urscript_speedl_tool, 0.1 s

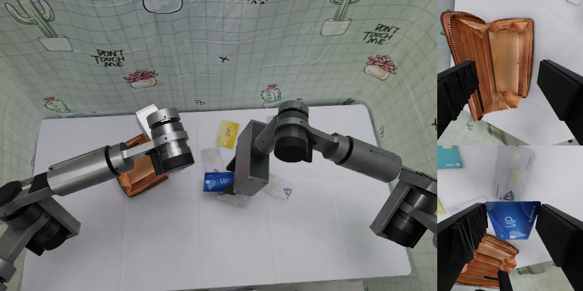R 34 731 218, -32 94 -11, -10 -15 -98, 53. L -145 709 281, -20 96 19, 51 26 -82, 67. Camera 832, 0 92 39, 100 0 0

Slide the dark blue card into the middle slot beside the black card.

speedl(in_tool([0.087, -0.006, -0.226, -0.37, 0.24, 0.17]), a=5) # right
rq_move(85) # right
speedl(in_tool([0.000, 0.000, 0.000, 0.00, 0.00, 0.00]), a=5) # left
rq_move(21) # left
